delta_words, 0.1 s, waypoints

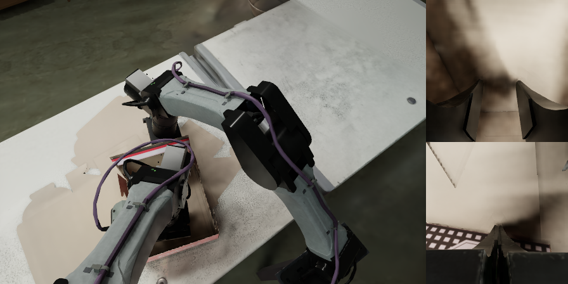R -126 667 299, -20 98 -1, 93 19 31, 0. L -82 665 131, -18 98 -4, -18 1 98, 43. Camera 685, 0 89 46, 100 0 0

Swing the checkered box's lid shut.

R right 2 up 4 away 6 tipaway 3 cw 1 L down 4 near 6 tipnear 2
